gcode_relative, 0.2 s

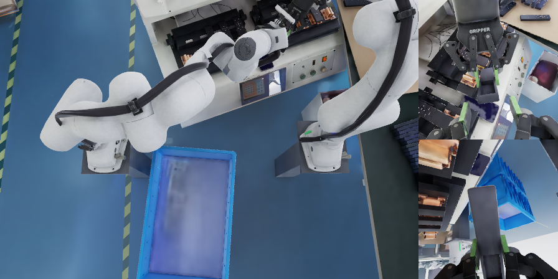R 404 -291 179, -52 43 -73, -64 -77 1, 35. L 354 -251 228, 56 -47 -68, -64 -77 0, 62. Camera -307 12 1258, 23 1 -97, 0 -100 -1

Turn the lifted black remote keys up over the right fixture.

T1 G91 G1 X0.0 Y0.0 Z0.0 A0.0 B0.0 C0.0 S0.0
T2 G91 G1 X4.8 Y-3.8 Z-3.7
